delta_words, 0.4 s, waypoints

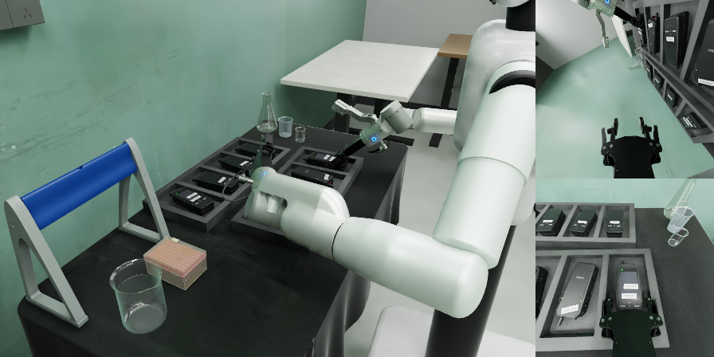R 210 616 1189, -63 71 31, 44 0 90, 64. L -19 423 870, -9 0 100, -36 93 -3, 51. Camera 650, 0 50 87, 100 0 0

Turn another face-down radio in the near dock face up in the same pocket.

R left 3 up 32 near 8 tipaway 0 open 1 L right 6 down 9 away 13 tipaway 0 open 1
